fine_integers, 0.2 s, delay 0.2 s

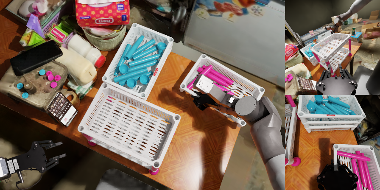R 563 -15 66, 20 63 -75, 98 -15 14, 12. L 174 281 228, 71 -65 -25, -70 -69 -18, 28. Camera 172 17 1018, 30 14 -94, 43 -90 0
56296,-1506,6605,-19670,-17720,-8673,1160,17371,28116,22803,20123,-10120,16761,2787

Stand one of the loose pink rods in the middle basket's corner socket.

56063,-1695,7303,-22465,-15253,-9612,0,17375,28100,22813,20133,-10130,16774,2736
